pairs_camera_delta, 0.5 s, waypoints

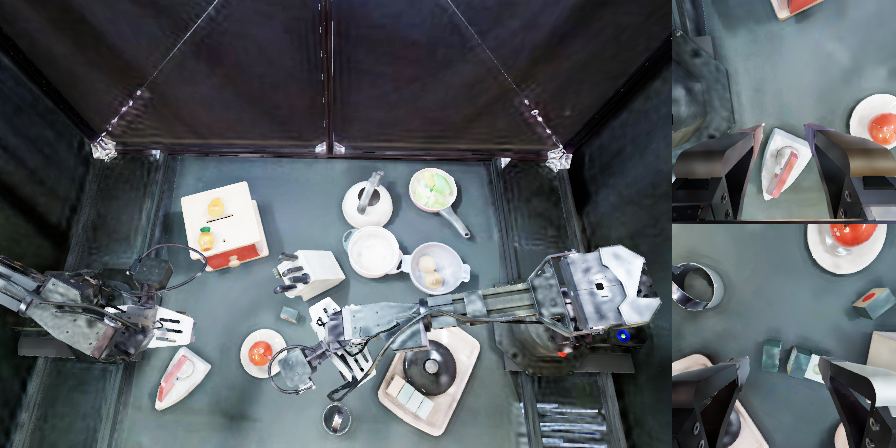R 0 238 774, -13 42 90, -52 -80 30, 60. L -310 187 770, 3 13 99, 99 12 -5, 35. Camera 922, 0 -38 -93

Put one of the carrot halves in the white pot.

R: position x=+81 y=+14 z=+4 rotation rx=+0.5 ry=+7.4 rz=+10.0 grip=-5 | L: position x=+21 y=-68 z=+6 rotation rx=-2.7 ry=-3.6 rz=-10.6 grip=+1
